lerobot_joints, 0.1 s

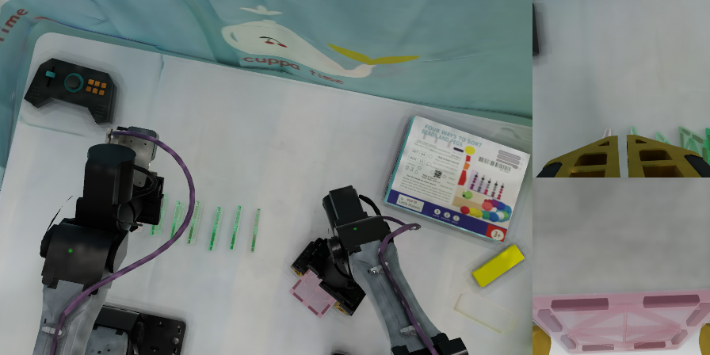R joints 27 97 49 -59 -21 53, 143 -89 15, -41 18 -89, -48 -88 4, 74. L joints 0 64 56 -55 0 0, 264 229 169, 46 0 -89, 0 -100 0, 0. Camera 220 32 1087, 9 1 -100, 20 -98 1
{"right_j1.pos": 27.2, "right_j2.pos": 97.5, "right_j3.pos": 48.8, "right_j4.pos": -58.9, "right_j5.pos": -20.7, "right_j6.pos": 53.4, "right_grip.pos": 79, "left_j1.pos": -0.1, "left_j2.pos": 63.8, "left_j3.pos": 56.4, "left_j4.pos": -55.2, "left_j5.pos": -0.2, "left_j6.pos": -0.2, "left_grip.pos": 0}

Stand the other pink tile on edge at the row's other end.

{"right_j1.pos": 27.2, "right_j2.pos": 95.3, "right_j3.pos": 51.4, "right_j4.pos": -63.6, "right_j5.pos": -20.8, "right_j6.pos": 53.4, "right_grip.pos": 67, "left_j1.pos": 0.0, "left_j2.pos": 63.7, "left_j3.pos": 56.7, "left_j4.pos": -55.2, "left_j5.pos": -0.1, "left_j6.pos": -0.3, "left_grip.pos": 0}
